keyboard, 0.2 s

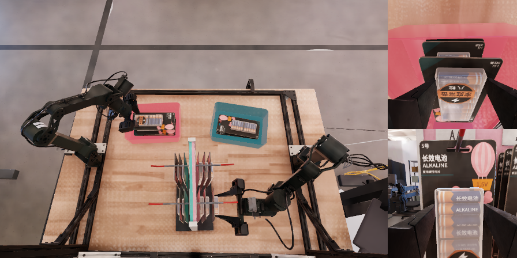R 68 805 97, -98 -19 1, 1 -1 100, 56. L -273 952 497, 35 94 1, -2 0 100, 56. Camera 1026, -1 91 42, 100 1 0

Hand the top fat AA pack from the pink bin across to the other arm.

R> a4 f1 x41 L> r6 x41
